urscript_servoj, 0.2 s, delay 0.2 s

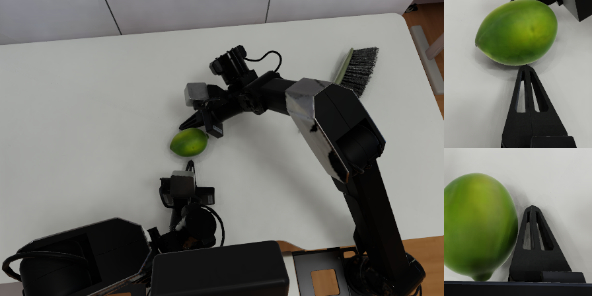R joints 32 137 -94 13 53 -46, 362 47 25, -13 86 -50, 99 10 -8, 0. L joints -69 121 -25 -69 59 -25, 262 39 32, 95 -13 -29, -13 -99 1, 0. Camera 66 -7 673, 34 -4 -94, -11 -99 0
servoj([0.5516, 2.3973, -1.6470, 0.2246, 0.9172, -0.8021]) # right
rq_move(255) # right
servoj([-1.2010, 2.1185, -0.4434, -1.2028, 1.0244, -0.4294]) # left
rq_move(255) # left

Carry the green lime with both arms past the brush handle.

servoj([0.5711, 2.3618, -1.5550, 0.1444, 0.8928, -0.7718]) # right
servoj([-1.1704, 2.1336, -0.4457, -1.2333, 1.0003, -0.4036]) # left
